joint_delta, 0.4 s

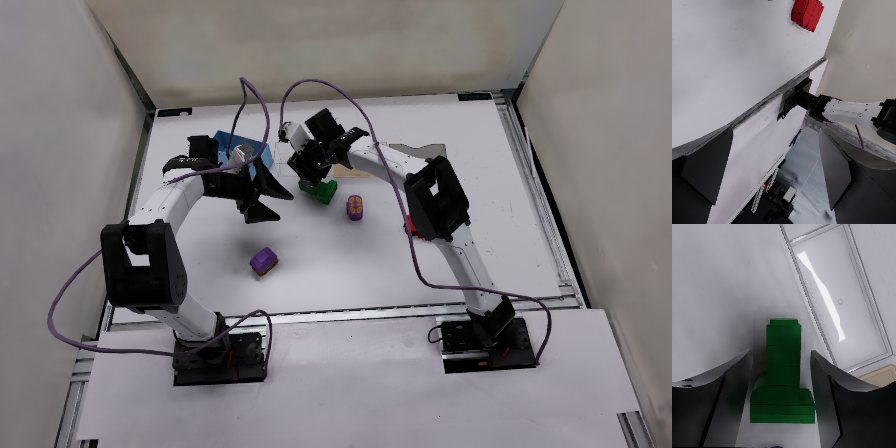R joints 38 138 116 -28 -16 -19, 446 89 68, 32 60 -74, 89 -46 2, 47. L joints -2 92 64 -43 54 -29, 288 147 175, 16 -82 -55, 19 -52 83, 72. Camera -191 27 936, 48 -1 -88, -5 -100 -2

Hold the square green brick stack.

R499520478523499500499 L500502508498502502501
